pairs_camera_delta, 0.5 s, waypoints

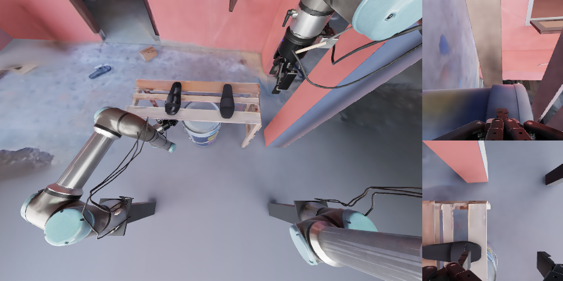R 227 -208 482, 0 38 93, -7 92 -38, 88. L -242 -191 1043, 77 -54 34, 8 -44 -90, 0. Camera 1178, -1 -38 -92

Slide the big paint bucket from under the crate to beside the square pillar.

R: position x=+0 y=+0 z=+0 grip=-1 | L: position x=+6 y=+0 z=-2 rotation rx=-0.1 ry=+0.0 rz=-0.1
